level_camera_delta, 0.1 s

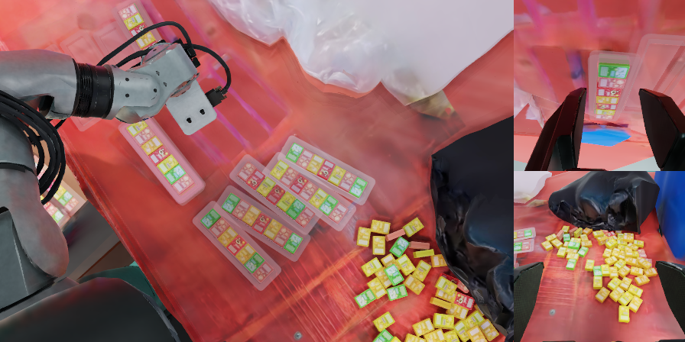R 73 762 -127, 72 32 62, 65 -2 -76, 82. L -133 885 323, -19 91 36, -84 4 -54, 39. Camera 933, 0 98 19, 100 0 0

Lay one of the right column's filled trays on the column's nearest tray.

R500500500 L501498503501500500501
